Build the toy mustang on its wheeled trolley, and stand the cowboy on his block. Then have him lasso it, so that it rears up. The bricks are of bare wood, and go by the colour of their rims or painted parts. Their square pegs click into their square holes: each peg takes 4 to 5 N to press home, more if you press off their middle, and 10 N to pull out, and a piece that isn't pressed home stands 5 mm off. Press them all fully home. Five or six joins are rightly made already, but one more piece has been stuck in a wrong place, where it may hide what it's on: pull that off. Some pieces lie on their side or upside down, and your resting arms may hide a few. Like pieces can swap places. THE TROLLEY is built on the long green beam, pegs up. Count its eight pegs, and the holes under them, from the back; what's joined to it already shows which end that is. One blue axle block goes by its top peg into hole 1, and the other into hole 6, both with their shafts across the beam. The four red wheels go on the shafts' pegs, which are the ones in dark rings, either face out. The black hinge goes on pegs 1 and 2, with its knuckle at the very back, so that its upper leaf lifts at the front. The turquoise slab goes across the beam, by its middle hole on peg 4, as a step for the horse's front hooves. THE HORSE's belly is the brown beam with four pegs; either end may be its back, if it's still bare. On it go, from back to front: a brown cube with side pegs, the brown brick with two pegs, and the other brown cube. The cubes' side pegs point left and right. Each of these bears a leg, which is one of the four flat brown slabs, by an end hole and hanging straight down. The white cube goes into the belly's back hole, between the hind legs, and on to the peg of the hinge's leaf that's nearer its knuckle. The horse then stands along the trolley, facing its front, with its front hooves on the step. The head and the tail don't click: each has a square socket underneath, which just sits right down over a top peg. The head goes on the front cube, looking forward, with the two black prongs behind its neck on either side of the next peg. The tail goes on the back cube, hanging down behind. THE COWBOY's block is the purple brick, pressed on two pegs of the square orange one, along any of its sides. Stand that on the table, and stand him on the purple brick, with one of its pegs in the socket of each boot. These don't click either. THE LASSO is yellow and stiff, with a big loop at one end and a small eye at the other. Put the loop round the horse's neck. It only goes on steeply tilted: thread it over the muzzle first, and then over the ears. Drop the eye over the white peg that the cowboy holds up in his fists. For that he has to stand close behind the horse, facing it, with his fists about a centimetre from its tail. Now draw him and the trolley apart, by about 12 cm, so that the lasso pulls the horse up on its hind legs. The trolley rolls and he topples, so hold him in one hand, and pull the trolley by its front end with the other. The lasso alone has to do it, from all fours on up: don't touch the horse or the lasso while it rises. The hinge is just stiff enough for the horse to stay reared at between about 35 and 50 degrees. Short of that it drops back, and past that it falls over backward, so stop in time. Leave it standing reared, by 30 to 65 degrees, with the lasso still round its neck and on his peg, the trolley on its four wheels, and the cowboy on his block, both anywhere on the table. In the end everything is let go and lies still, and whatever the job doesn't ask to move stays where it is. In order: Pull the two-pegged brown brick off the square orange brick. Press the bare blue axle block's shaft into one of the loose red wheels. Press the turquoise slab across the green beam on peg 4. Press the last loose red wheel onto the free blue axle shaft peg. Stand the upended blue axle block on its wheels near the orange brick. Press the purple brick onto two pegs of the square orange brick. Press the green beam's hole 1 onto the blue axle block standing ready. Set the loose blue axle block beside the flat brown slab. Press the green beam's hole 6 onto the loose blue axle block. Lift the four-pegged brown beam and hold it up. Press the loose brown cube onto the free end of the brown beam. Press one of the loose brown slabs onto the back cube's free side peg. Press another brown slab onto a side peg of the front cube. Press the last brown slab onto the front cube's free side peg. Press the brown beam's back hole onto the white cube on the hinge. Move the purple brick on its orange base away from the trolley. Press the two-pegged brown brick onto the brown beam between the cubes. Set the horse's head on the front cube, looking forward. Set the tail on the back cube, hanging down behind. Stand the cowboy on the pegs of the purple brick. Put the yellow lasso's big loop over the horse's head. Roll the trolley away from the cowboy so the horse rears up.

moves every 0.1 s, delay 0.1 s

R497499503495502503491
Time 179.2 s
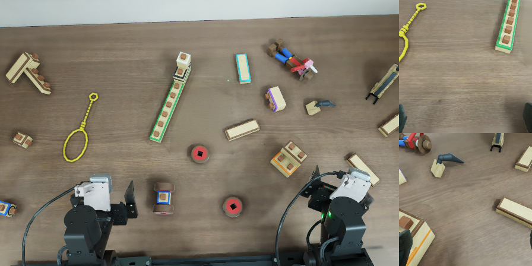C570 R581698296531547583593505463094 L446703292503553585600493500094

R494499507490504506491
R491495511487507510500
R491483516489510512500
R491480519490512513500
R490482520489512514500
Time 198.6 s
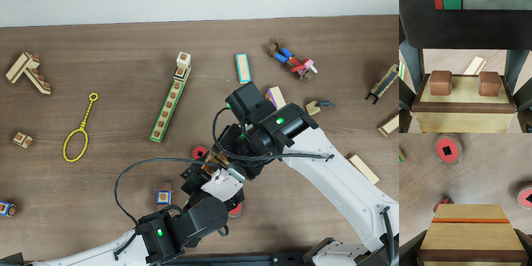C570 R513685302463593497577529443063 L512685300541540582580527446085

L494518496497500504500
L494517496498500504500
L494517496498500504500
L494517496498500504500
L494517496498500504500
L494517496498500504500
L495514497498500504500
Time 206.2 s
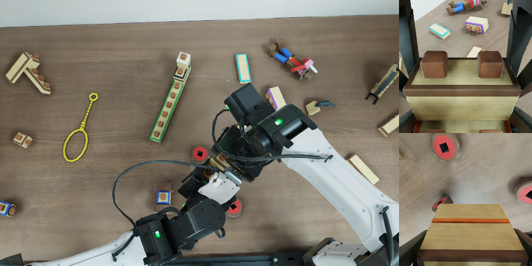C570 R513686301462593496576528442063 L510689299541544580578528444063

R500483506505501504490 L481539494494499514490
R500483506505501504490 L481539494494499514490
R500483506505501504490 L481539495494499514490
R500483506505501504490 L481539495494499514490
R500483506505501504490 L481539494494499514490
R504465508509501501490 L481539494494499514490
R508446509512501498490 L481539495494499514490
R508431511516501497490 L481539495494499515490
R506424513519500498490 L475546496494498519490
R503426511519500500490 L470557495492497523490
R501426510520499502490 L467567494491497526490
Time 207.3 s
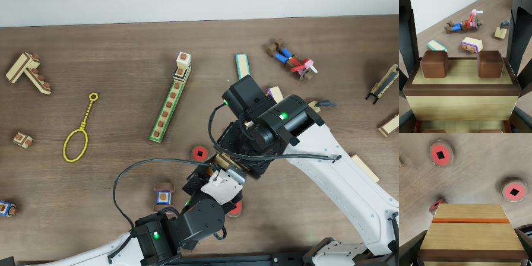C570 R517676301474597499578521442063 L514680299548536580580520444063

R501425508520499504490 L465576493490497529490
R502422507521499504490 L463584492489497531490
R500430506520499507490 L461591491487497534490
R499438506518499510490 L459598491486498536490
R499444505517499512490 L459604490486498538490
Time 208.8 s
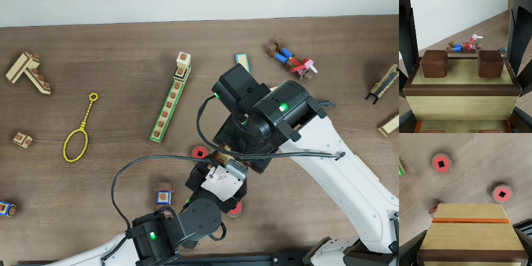C570 R518666301486599504581514443063 L516670300551526582582513445063

R509432509523507509490 L457610490485497541490
R508435509522506510490 L456613490485497542490
R508438509522506511490 L455615490485497542490
R507441508521506511490 L455617490484497543490
R507441508521506511490 L454618490484497543490
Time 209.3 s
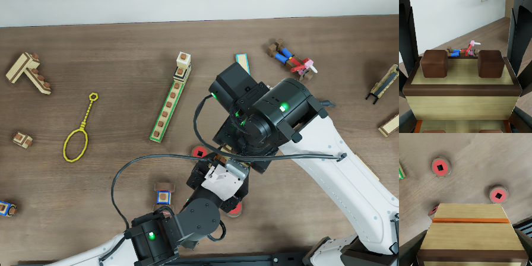C570 R519664301489599507581513442063 L517668300552524582582511444063

R507441508520506511490 L455618490484497543490
R507442508520506512490 L455618490484497543490
R507442509520506512490 L455618490484497543490
R508442508520505512490 L455618490484497543490
R503453507517503514490 L455618490484497543490
R499463507515501517490 L455618490484497543490
R496473505511498518490 L455618490484497543490
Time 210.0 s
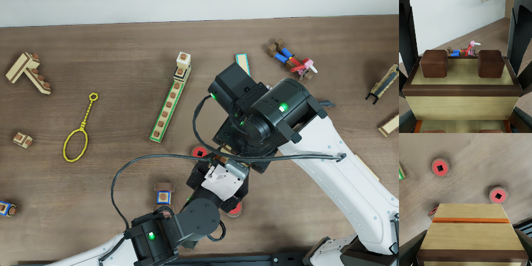C570 R518664302488599507581514444063 L516668300551525583583512445063

R495481502508497519490 L457616489484498542490
R498484501508499518490 L462608488486499539490
R500486502507501518490 L466601487487500536490
R500491502506502517490 L468592487487501534490
R499493502505502516490 L469584488488501532490
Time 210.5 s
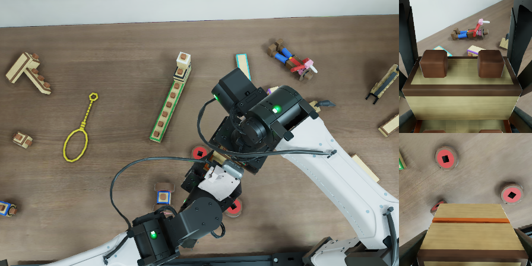C570 R515674302477597501581519445063 L513678300545534583583518447063

R500489503506502514490 L471576489490501529490
R500488503506502512490 L474568490491501526490
R501487503506502511490 L476562491492501524490
R501486504505503510490 L477557491492501523490
R501485505506502509490 L478553492493501521490
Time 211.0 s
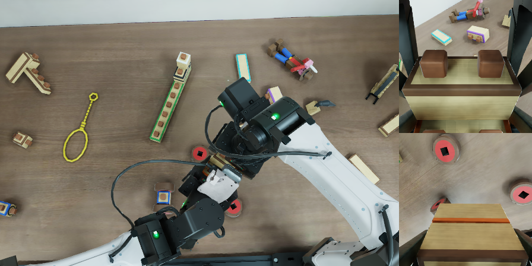C570 R513682301469595497579524444063 L511686299542541581581523446063

R501484505506502509490 L479549493493501520490
R502484505506502508490 L480547493494501519490
R502483505506502508490 L482543494494501518490
R502484506506502507490 L482542494495501518490
R501485506505502507490 L482540494495501517490
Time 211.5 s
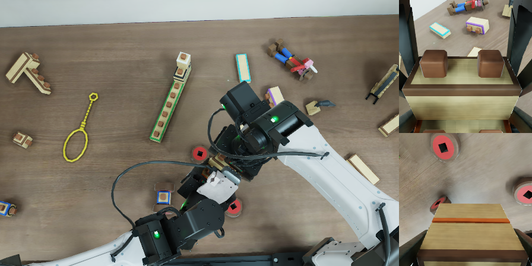C570 R513685301465594495578526443063 L510689299541544580580525445063

R502484506506502507490 L483538495495501517490
R502482506506502506490 L483537495495501516490
R503481507506502505490 L484536495496501515490
R503480507507502505490 L484535495496501515490
R503479507507502505490 L484535495496501515490
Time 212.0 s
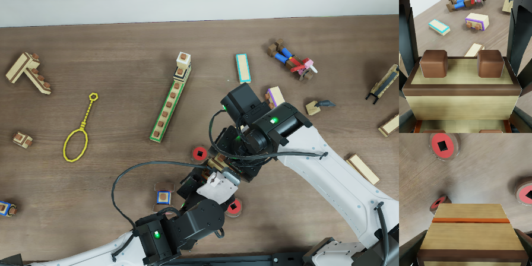C570 R512687300464593494578527443063 L509690298541545579579526445063

R503480507507502505490 L484535496496500515490
R503479507507502505490 L484535496496500515490
R503480507507502505490 L484535496496500515490
R503480507507502505490 L484535496496501515490
R503484506505502504490 L487529496496500513490
R502486505504501503490 L489524497497500511490
R502489504504501503490 L490522497497500509490
R502491504503501502490 L491520497497500508490
R502493503 L492519498497500508490
R501494502502501501490 L494517498498500507490
R501496502 L495514498498500506490
R501497502501500501490 L496513499498500505490
R501497502 L495513500499500504522
R501496502 L495513501500500504522
R501496502 L494514501499500504519
R501496502 L503497504
R501496502 L506490505503500498500
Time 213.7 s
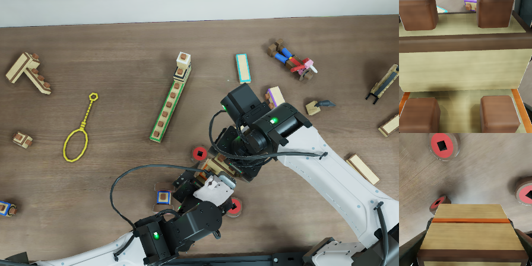C570 R512687300464593494578527443063 L506697297538550578578529444084

R501496502 L506490505503500498500
R501496502 L506490505503500498500
R500496501 L506490505503500498500
R499497501 L506490505503500498500
R499497500 L506490505503500498500
